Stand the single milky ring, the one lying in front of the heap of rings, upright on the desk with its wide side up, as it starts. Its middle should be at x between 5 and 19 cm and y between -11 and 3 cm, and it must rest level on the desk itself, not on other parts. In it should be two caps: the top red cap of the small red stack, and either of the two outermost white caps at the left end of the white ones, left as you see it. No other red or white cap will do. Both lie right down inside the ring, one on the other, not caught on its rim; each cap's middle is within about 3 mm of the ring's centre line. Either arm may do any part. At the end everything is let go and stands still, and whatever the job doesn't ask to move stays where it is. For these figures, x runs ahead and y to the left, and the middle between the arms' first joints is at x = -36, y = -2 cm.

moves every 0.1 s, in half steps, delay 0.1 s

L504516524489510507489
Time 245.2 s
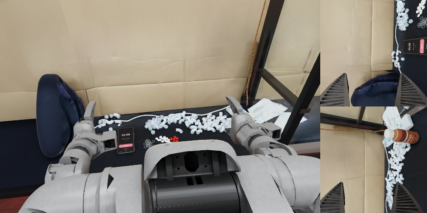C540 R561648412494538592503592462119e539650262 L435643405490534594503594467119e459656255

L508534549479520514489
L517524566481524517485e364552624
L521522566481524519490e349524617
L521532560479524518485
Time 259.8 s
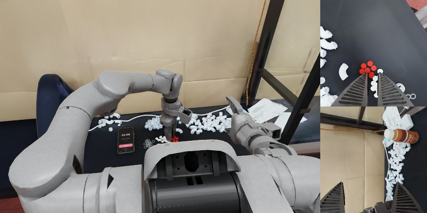C540 R561648412494538592503592462119e539650262 L507711436499600500449500414022e467582373

L502500504
hold
hold
hold
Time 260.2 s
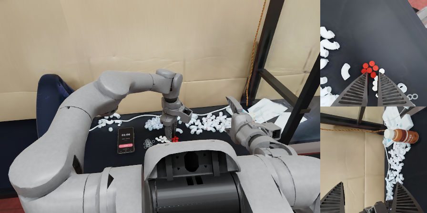C540 R561648412494538592503592462119e539650262 L507710437500600501449500414022e468583373

hold
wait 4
L500500498500500500487
L500500498500500500487
L500500500500500500495
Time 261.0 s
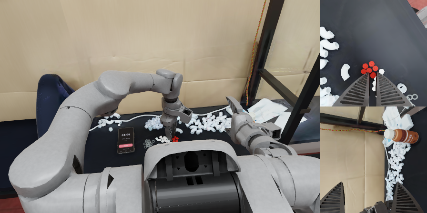C540 R561648412494538592503592462119e539650262 L507711436500600500449500414011e468582373

hold
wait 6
L498488500
L498478500
L481476488
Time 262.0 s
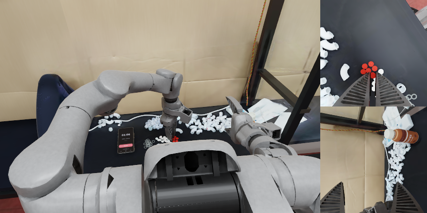C540 R561648412494538592503592462119e539650262 L507709436499600500449500414011e465580373

L466482477
L454488474
L456492477
L462494479
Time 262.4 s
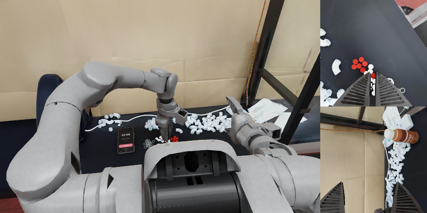C540 R561648412494538592503592462119e539650262 L500707430500600500449500414011e457574374

L479494490
L483496493
L483498489
L481498488
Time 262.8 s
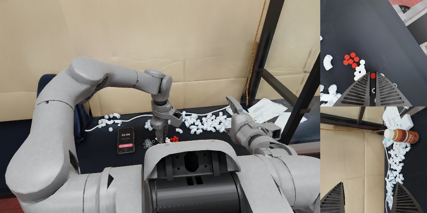C540 R561648412494538592503592462119e539650262 L495707428500600500449500414011e452571374

L485498493
L488498495
L490498495
L494498498
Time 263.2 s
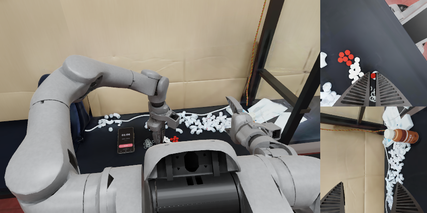C540 R561648412494538592503592462119e539650262 L493707426500600500449500414011e449570373

L494500498
L494504498
L494504498
hold
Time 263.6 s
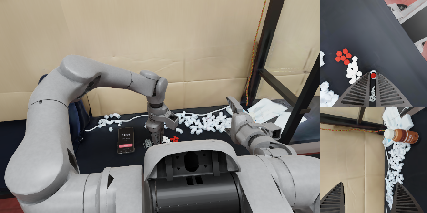C540 R561648412494538592503592462119e539650262 L492708425500600500449500414011e448570373

L500502500
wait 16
L500500500500500500507
L500500500500500500507
L500500500500500500505
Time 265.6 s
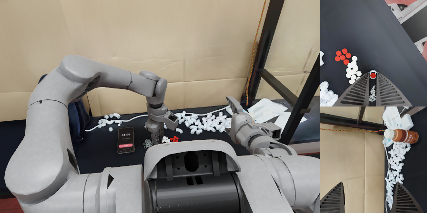C540 R561648412494538592503592462119e539650262 L492708425500600501449500414016e448570373

hold
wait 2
L500494500
L500486502
L494488526
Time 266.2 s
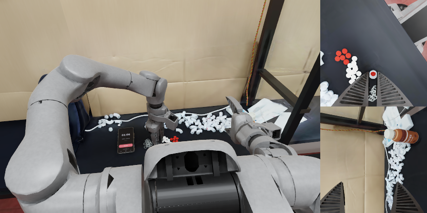C540 R561648412494538592503592462119e539650262 L492708425499600501449500414017e448570373

L491492543
L493498538
L496506528
L496508526
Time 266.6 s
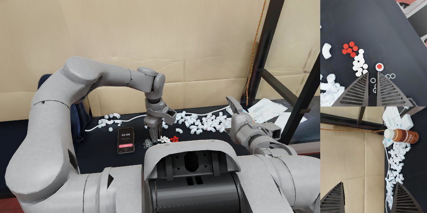C540 R561648412494538592503592462119e539650262 L490707433500600500450500414017e450572374

L496510522
L497508518
L497506514
L499504512
